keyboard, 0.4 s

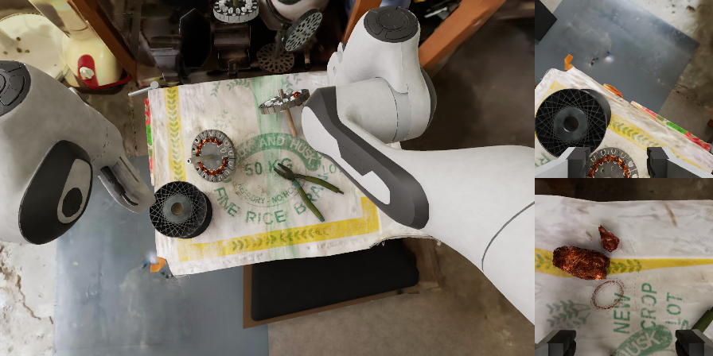R 161 637 275, 1 100 -3, 20 -3 -98, 70. L -251 544 139, 0 100 0, -63 0 78, 41. Camera 753, 0 98 21, 100 0 0

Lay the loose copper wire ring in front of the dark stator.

R> a4 f25 w7 L> z3
